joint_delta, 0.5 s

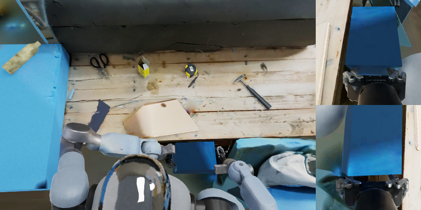R joints -88 31 13 99 -35 -3 -27, 281 -366 -35, 37 15 -92, 90 16 39, 103. L joints 15 -70 74 -91 -47 38 -7, 258 -135 -33, 6 -46 -89, -99 -13 0, 88. Camera 26 -34 1364, 36 2 -93, 9 -100 1

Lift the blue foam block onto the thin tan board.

R190364830705639449470500 L324522533305258544359501
